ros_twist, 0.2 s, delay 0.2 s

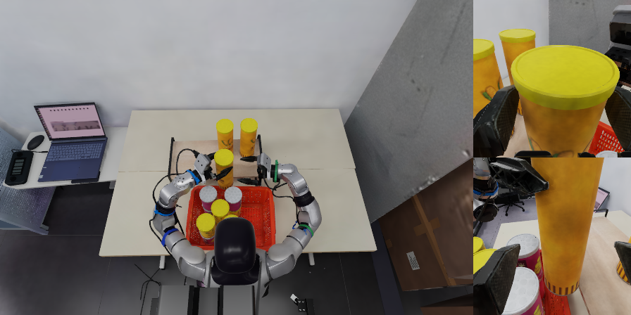R 326 -26 304, 16 97 -16, 99 -16 -1, 79. L 341 36 348, 56 -83 -8, -83 -56 -1, 67. Camera -129 11 1174, 50 -2 -86, -3 -100 1

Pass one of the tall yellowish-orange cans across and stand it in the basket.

right_twist: {linear: {x: 0.002, y: 0.002, z: -0.001}, angular: {x: 0.00, y: 0.00, z: 0.00}}
right_gripper: {position: 0.080}
left_twist: {linear: {x: -0.002, y: -0.001, z: -0.003}, angular: {x: 0.00, y: 0.00, z: 0.01}}
left_gripper: {position: 0.054}
